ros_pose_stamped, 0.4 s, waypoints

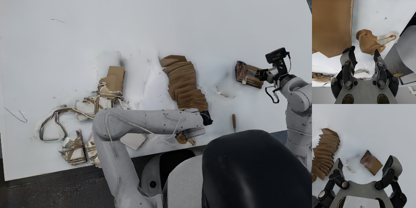R 461 -354 217, 79 20 -57, 26 -97 1, 121. L 250 2 38, 0 0 -100, -99 -11 0, 51. Camera 199 152 1072, 19 -3 -98, -17 -99 0
right_pose: {position: {x: 0.4613, y: -0.3541, z: 0.2169}, orientation: {x: -0.879, y: -0.117, z: -0.459, w: 0.055}}
right_gripper: {position: 0.1206}
left_pose: {position: {x: 0.2497, y: 0.0018, z: 0.0379}, orientation: {x: 0.745, y: -0.668, z: -0.002, w: 0.001}}
left_gripper: {position: 0.0509}

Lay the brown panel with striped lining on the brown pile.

left_pose: {position: {x: 0.2489, y: -0.0002, z: 0.0168}, orientation: {x: 0.740, y: -0.673, z: -0.001, w: 0.000}}
left_gripper: {position: 0.0505}
